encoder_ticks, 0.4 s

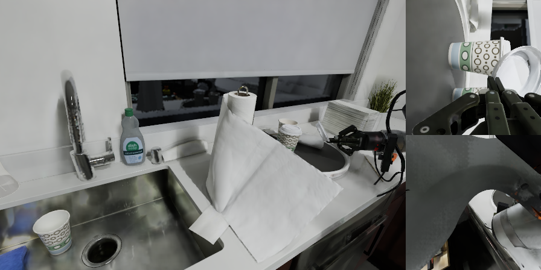R joints -83 51 47 -107 55 120 -47, 608 -220 116, 64 75 -16, 11 12 99, 3. Camera 142 559 438, 84 -37 -40, -39 -92 4
1105,2632,2585,831,2674,3410,1516,3

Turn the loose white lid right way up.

1130,2608,2554,830,2705,3395,1887,0
